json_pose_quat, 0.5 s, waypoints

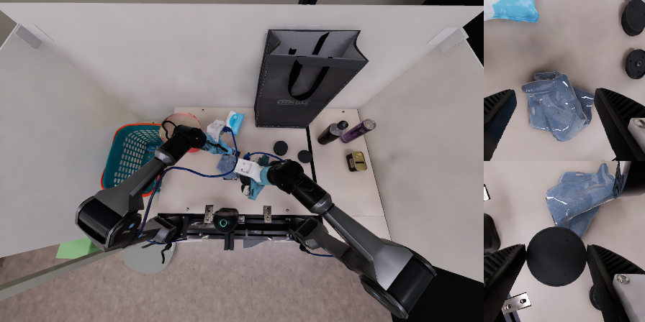R 205 -51 132, 12 37 -92, 94 -34 -1, 73. L 331 47 107, 16 -37 -92, -41 -87 28, 93. Camera 110 -25 690, 28 0 -96, 1 -100 0
{"right": {"position": [0.205, -0.051, 0.132], "rotation": [0.119, -0.802, -0.563, -0.160], "gripper": 0.073}, "left": {"position": [0.331, 0.047, 0.107], "rotation": [0.168, 0.959, -0.193, 0.119], "gripper": 0.093}}

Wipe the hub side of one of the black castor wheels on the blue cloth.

{"right": {"gripper": 0.055}, "left": {"position": [0.342, 0.050, 0.077], "rotation": [0.068, 0.994, -0.048, 0.071], "gripper": 0.094}}
